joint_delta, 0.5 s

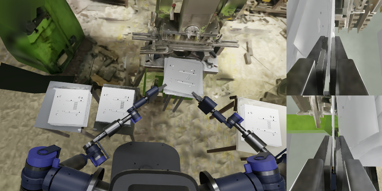R joints 104 -37 -126 -83 19 -23 125, 546 -318 203, 71 70 -3, -4 -1 -100, 3. L joints 63 104 -58 -51 7 -9 -102, 602 -110 203, 63 -77 -4, 3 -3 100, 3. Camera 71 50 1347, 36 0 -93, 3 -100 2

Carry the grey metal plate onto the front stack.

R516499488516495494513497 L483496514519440496536497
